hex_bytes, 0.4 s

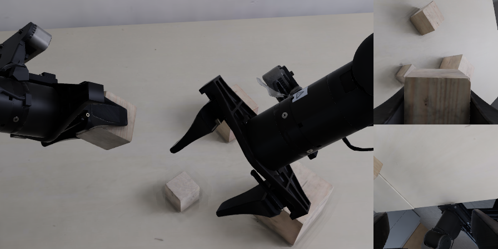R 22 450 259, -71 70 -4, 58 56 -59, 79. L -102 467 344, 69 65 31, 72 -67 -19, 49. Camera 686, 0 81 59, 100 0 0

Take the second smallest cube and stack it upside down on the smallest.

6E974573C9B163DA9B3516F9A456F05E28E67C9F21
